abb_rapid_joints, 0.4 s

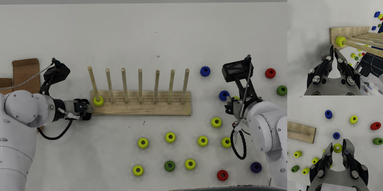R joints -62 -73 76 -87 -71 4 60, 524 -228 72, 57 10 -81, 17 -99 0, 28. L joints 30 -81 -79 -22 39 -22 -62, 544 160 18, 21 -64 -74, -7 -76 64, 0. Camera 190 40 1052, 35 -3 -94, -8 -100 0
T_ROB_R: MoveAbsJ [-62.5,-73.4,75.7,-86.9,-71.1,3.6,59.6], vmax, fine, tool0;
T_ROB_R: g_MoveTo 28.1;
T_ROB_L: MoveAbsJ [29.8,-81.2,-78.9,-21.5,38.7,-22.5,-62.3], vmax, fine, tool0;
T_ROB_L: g_MoveTo 0.0;

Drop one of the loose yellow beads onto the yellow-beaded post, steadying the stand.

T_ROB_R: MoveAbsJ [-61.0,-78.7,68.8,-98.3,-77.3,11.2,71.4], vmax, fine, tool0;
T_ROB_R: g_MoveTo 15.7;
T_ROB_L: MoveAbsJ [29.8,-81.3,-78.8,-21.3,38.8,-22.5,-62.2], vmax, fine, tool0;
